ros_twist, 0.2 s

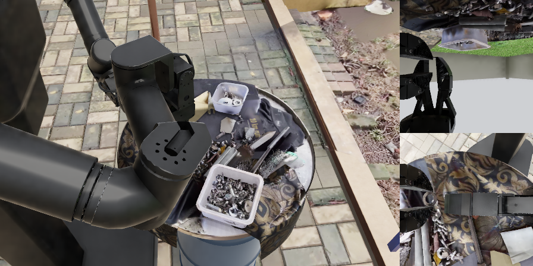R 300 31 126, -3 -7 -100, 82 58 -6, 26. L 273 84 133, 57 -82 0, 0 0 100, 21. Camera 327 -510 824, 4 64 -77, 100 -6 0

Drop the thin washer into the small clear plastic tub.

right_twist: {linear: {x: 0.013, y: -0.005, z: 0.024}, angular: {x: -0.01, y: 0.02, z: -0.03}}
right_gripper: {position: 0.021}
left_twist: {linear: {x: 0.017, y: -0.025, z: 0.002}, angular: {x: 0.00, y: 0.00, z: 0.00}}
left_gripper: {position: 0.022}
